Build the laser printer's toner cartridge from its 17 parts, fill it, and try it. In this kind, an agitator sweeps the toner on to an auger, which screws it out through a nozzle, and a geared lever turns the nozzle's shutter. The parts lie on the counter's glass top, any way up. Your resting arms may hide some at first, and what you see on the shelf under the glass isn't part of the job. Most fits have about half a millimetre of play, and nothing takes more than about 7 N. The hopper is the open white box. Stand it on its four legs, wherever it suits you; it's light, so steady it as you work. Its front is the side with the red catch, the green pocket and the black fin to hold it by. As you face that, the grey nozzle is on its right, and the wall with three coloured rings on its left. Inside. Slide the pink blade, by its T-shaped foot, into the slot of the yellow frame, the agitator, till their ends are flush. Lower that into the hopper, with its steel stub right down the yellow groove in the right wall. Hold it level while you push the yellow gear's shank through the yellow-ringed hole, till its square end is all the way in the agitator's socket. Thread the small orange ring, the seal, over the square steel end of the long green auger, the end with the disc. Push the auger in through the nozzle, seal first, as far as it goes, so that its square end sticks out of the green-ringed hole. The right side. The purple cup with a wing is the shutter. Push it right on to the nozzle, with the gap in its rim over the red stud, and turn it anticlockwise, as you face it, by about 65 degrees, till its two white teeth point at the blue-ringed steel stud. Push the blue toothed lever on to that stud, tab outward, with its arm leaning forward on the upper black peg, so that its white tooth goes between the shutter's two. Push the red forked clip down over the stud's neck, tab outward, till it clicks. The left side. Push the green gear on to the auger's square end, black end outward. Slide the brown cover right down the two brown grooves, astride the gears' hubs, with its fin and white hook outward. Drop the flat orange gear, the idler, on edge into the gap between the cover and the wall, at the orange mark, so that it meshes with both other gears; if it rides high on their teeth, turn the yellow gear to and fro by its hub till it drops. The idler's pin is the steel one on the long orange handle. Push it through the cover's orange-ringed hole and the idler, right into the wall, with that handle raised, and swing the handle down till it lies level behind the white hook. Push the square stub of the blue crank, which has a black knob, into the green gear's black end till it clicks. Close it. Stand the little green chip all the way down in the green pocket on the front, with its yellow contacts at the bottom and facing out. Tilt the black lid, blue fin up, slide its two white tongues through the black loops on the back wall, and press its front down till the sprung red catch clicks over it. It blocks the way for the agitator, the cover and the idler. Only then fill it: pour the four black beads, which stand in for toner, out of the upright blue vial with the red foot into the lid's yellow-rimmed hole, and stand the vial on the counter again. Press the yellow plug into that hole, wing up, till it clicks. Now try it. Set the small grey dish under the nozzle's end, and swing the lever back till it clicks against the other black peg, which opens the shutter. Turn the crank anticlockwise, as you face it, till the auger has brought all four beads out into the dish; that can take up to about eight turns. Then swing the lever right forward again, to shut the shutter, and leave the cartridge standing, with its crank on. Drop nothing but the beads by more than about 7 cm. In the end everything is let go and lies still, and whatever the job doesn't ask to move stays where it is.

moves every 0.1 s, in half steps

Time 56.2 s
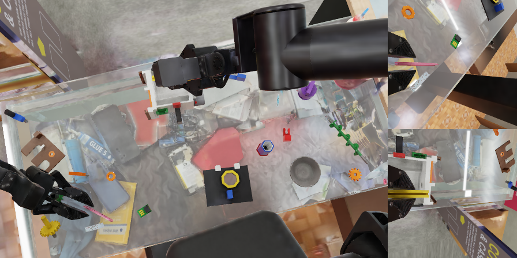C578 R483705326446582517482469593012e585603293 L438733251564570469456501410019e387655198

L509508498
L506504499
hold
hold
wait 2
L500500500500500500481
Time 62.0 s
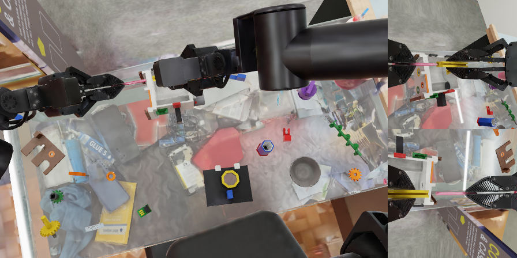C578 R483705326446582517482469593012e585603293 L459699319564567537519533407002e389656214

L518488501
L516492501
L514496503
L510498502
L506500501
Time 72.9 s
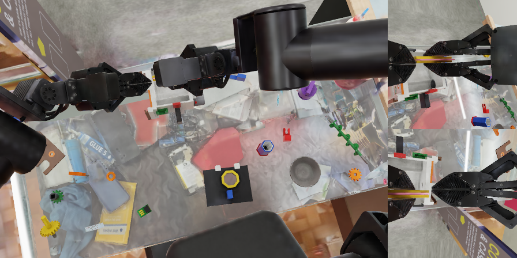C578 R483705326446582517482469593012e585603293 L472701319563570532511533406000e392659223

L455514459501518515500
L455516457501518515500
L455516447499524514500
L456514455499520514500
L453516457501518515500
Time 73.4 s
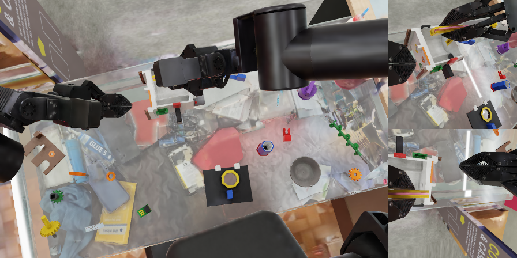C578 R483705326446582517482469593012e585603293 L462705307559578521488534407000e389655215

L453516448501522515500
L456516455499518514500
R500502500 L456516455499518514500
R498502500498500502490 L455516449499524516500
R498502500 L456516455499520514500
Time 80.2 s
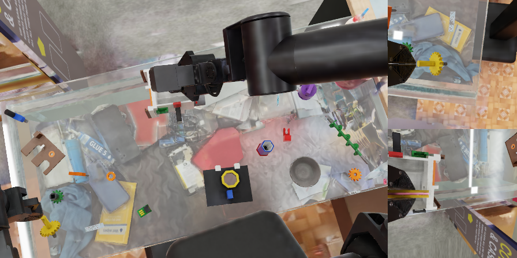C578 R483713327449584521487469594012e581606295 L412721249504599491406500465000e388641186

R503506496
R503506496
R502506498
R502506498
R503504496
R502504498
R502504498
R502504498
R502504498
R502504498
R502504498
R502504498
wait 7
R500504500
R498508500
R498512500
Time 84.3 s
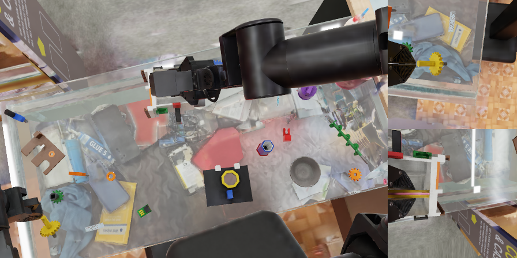C578 R483719326451584522489469594012e578609297 L412721249504599491406500465000e388641186

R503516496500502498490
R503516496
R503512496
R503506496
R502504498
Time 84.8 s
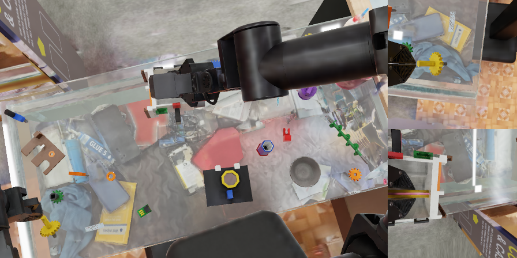C578 R484721326451584523489468594012e578610297 L412721249504599491406500465000e388641185

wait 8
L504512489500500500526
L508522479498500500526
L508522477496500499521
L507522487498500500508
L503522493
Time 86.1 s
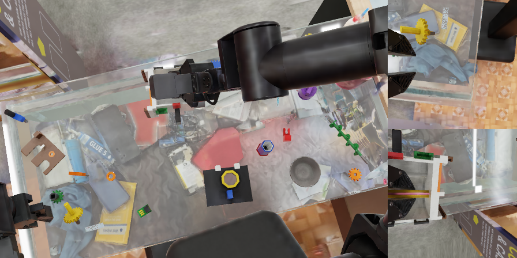C578 R484721326452584523489468594012e578610297 L413726245504599490406500465025e388641184

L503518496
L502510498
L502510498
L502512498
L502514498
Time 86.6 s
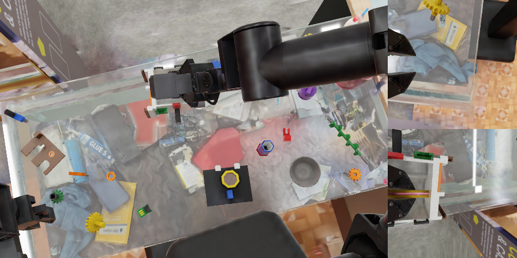C578 R484721326452584523489468594012e578610297 L413729245503599490406500465025e388641184

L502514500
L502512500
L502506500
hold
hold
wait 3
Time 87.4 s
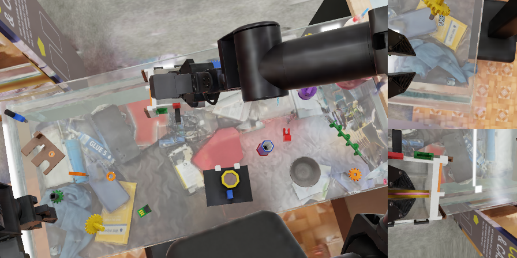C578 R484721326452584523489468594012e578610297 L414731245504599490406500465025e388642185

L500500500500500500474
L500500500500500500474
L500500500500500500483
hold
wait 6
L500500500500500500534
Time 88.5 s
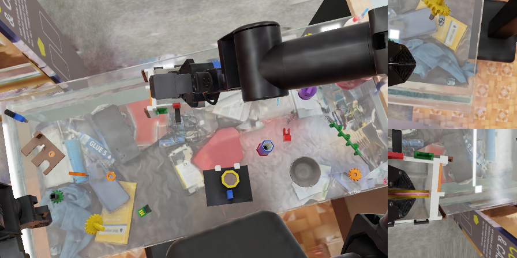C578 R484721326452584523489468594012e578610297 L414731245504599490406500465003e388642185

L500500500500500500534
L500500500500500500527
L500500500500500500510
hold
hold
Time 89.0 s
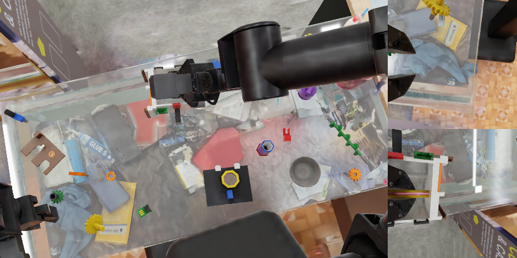C578 R484721326452584523489468594012e578610297 L414731245504599490406500465033e388642185

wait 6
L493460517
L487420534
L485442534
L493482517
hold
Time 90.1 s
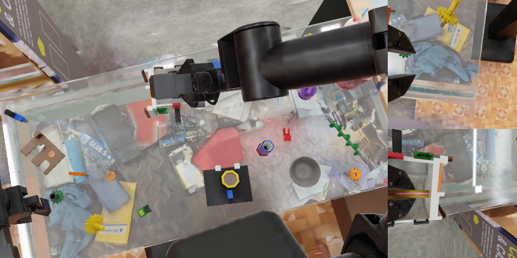C578 R484721326452584523489468594012e578610297 L412721249504599489406500465033e387642186

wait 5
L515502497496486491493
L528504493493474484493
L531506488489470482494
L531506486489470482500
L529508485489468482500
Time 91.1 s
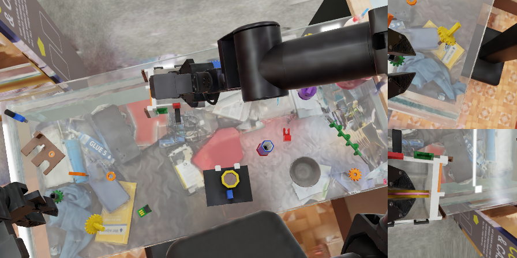C578 R484721326452584523489468594012e578610297 L419721248521597486418510444026e388641184

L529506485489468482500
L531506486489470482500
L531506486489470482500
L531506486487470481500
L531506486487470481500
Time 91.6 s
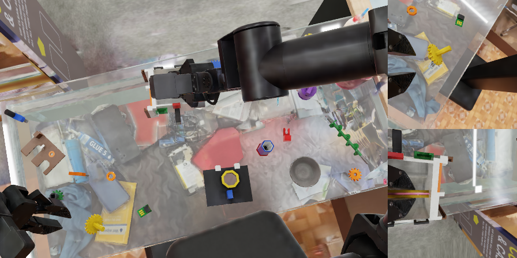C578 R484721326452584523489468594012e578610297 L428722246541590486439516422026e389639180

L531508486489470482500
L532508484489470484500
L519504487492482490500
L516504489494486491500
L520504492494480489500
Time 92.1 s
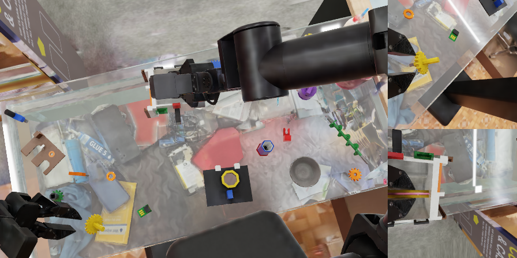C578 R484721326452584523489468594012e578610297 L434723244555583490458517411026e390637177

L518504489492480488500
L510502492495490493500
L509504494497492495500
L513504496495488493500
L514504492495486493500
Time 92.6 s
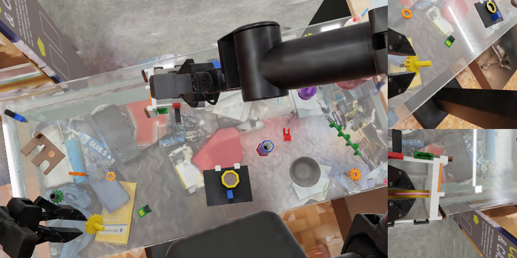C578 R484721326452584523489468594012e578610297 L437723243561579494470516406026e391635175

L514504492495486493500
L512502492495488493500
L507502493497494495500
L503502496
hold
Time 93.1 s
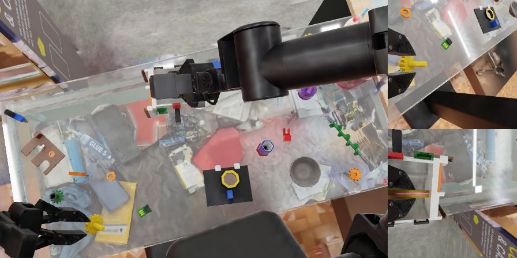C578 R484721326452584523489468594012e578610297 L439723242565576496476515404026e392634173

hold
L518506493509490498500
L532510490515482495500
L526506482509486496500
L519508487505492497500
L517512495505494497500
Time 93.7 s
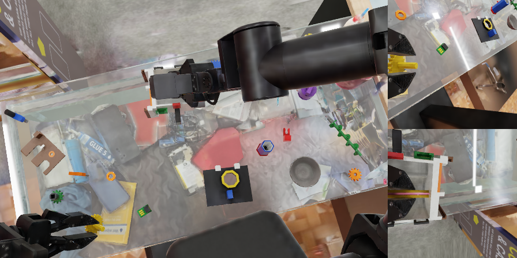C578 R484721326452584523489468594012e578610297 L444725241567574510487524404026e394631169

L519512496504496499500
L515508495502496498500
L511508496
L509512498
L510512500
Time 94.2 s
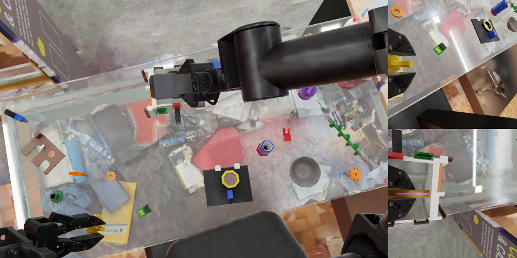C578 R484721326452584523489468594012e578610297 L447728241567573512489526404026e394631169

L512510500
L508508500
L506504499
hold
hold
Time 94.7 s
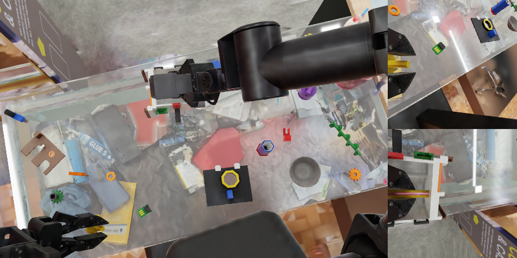C578 R484721326452584523489468594012e578610297 L449729241567573512489526404026e393632169

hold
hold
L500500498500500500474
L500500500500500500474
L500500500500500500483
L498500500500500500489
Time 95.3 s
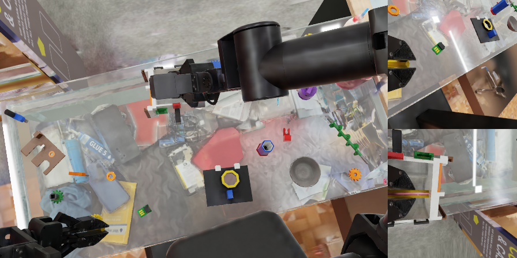C578 R484721326452584523489468594012e578610297 L449729241567573512489526404011e394631169

L498500500500500500489
L500500500500500500489
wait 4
L498470500500502502490
L496438501
L468430520494500511490
L440438535486500518490
L458460547486486508490
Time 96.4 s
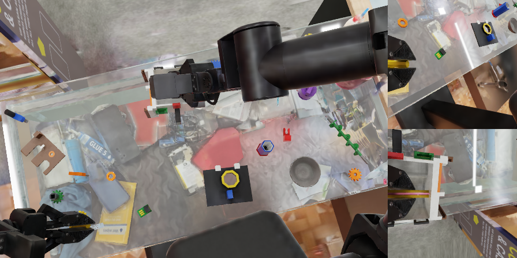C578 R484721326452584523489468594012e578610297 L443716245563578507490517402011e396627166

L482482550488470498490
L499496538489466494490
L503498535491466492490
L504498533489464492490
L502498533489464492490
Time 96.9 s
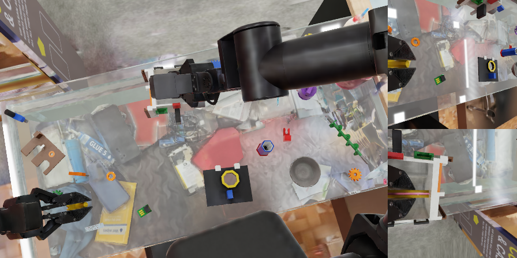C578 R484721326452584523489468594012e578610297 L442715255563575519523506403011e395627167

L504498533490466490490
L502498535490466490490
L503498535489466492490e499492508
L505498536491466492490e499492508
L504500531489466492490
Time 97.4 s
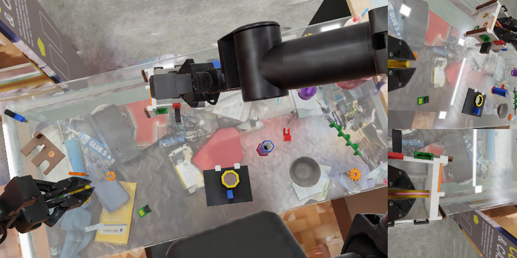C578 R484721326452584523489468594012e578610297 L442715264561572533553493416011e395627168

L504500533490466490490
L505498536490466490490
L505496536489466492490
L505494538491466492490
L505494540492466490490
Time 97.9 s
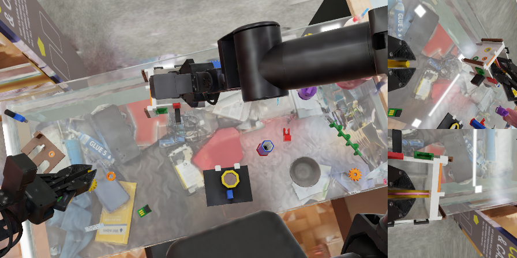C578 R484721326452584523489468594012e578610297 L443715273554571545577480440011e393629171

L503496537492466490490
L503496537491466492490
L503496537489466492490
L507496540492466490490
L503496539492466490490
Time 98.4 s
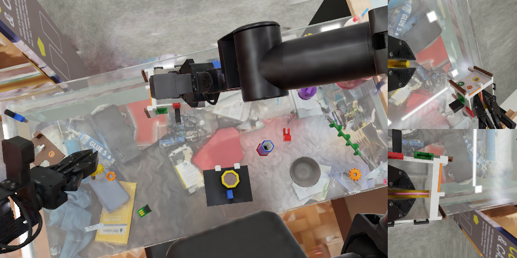C578 R484721326452584523489468594012e578610297 L443715282543572554590468471011e391633175

L503498537490466490490
L503496539491466492490
L505496540492466490490
L507496538492466490490
L505498538490466490490
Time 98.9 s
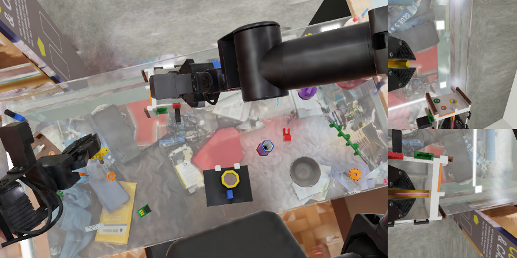C578 R484721326452584523489468594012e578610297 L443715292530575560591459505011e388639182

L508500534490466490490
L507498536490464490490
L512500535490466488490
L511500537490466490490
L510500534490466490490
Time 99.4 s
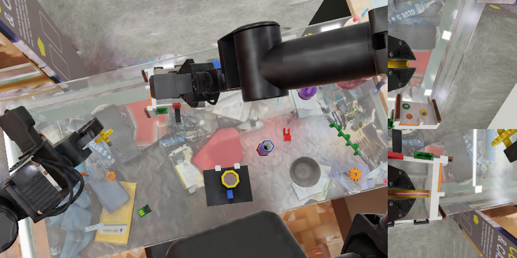C578 R484721326452584523489468594012e578610297 L443715301516579560580454539011e387647193

L514498535492468488490
L512498535490466490490
L512500535490466490490
L513496539492466488490
L511496539492466488490
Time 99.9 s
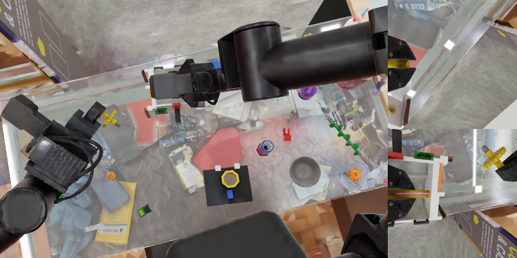C578 R484721326452584523489468594012e578610297 L444716309503584555558454567011e389659208

L513496539492466488490e525562570
L511496541490466490490e531560573
L513504537488466488490
L513500537490466488490
L518502534492466488490
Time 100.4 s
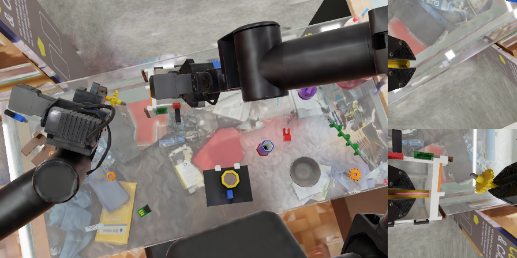C578 R484721326452584523489468594012e578610297 L445716318494589546528458586011e396670225

L523508531490466488490
L528516522488470486490e534496569
L527516517490474486490e523480559
L515506515493482493490
L514504511495486495490
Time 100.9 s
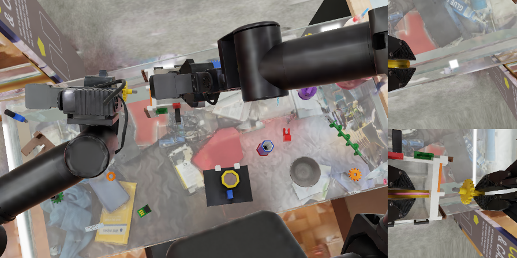C578 R484721326452584523489468594012e578610297 L450720321494593535502465593011e404671239

L513508505497488495490
L511508504497490495490
L509508504497490495490e506480522
L509506504497490495490e506476523
L506500509498492498490
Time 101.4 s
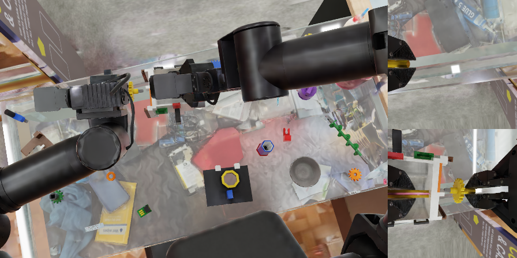C578 R484721326452584523489468594012e578610297 L454723322496595531492468595011e407668245

L504500509498494498490
L502502502
Le497488504
Le497486504
L497494506
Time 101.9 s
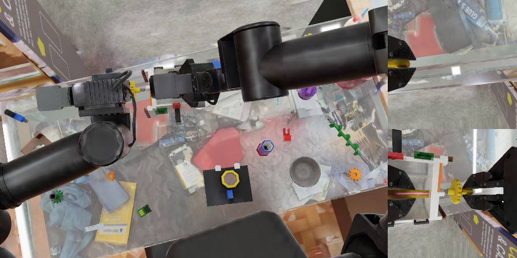C578 R484721326452584523489468594012e578610297 L454724322496595530490470595011e407667247

L497496504
L498498502
L498498502
L497498504
L497498504
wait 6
L509498504502498498490
L519498508
L521498506
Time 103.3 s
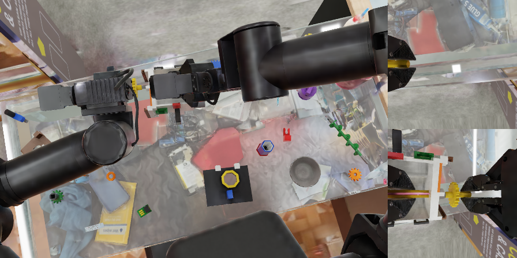C578 R484721326452584523489468594012e578610297 L456723323496595532489468594011e408666248

L516500501e504480513
L514500501e500474512
L514494503
L514496503
L514500501
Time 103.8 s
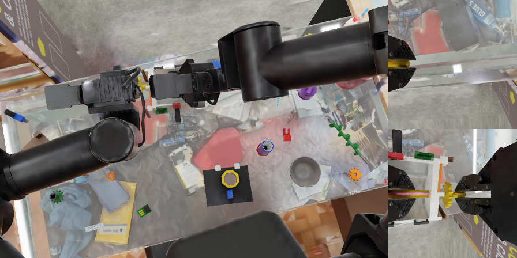C578 R484721326452585523489468594012e578610297 L459723324496595531489468594011e410663251

L512500500e502484509
L512500500e502482509
L512496502
L514500503
L510500500
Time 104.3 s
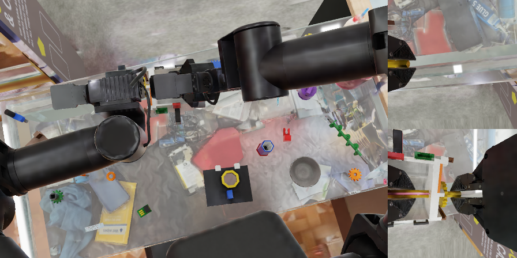C578 R484721326452585523489468594012e578610297 L462723324496595531488469594011e411661253

L506498501
L504498501
L504498501
L504498501
L504498501
L504498501
L504498501
L504498501
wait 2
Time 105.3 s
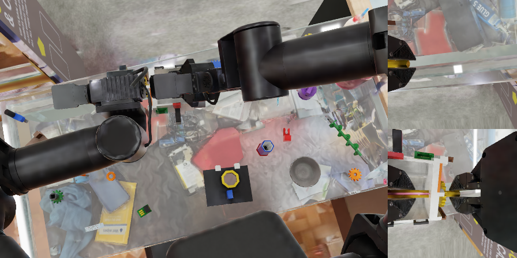C578 R484721326452585523489468594012e578610297 L462723324496595531489469594011e412661253

hold
L496500501
L490500500
L492500499
L494500499
L496502499
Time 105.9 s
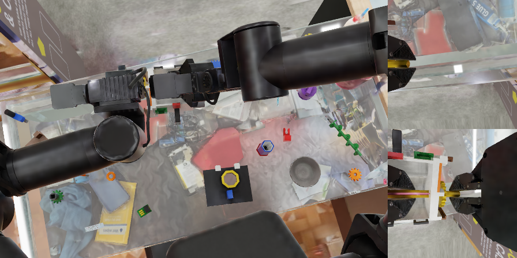C578 R484721326451584523489468594012e578610297 L462723324497595531489468594011e411661253

L496502501
L496502501
L496502499
L496502499
L496502499
L496502501
L496502501
L496502499
L496502499
L496502501
L498500502504500501490
L500496502507500503490
L500498502507500503490
L500498502506500503490
hold
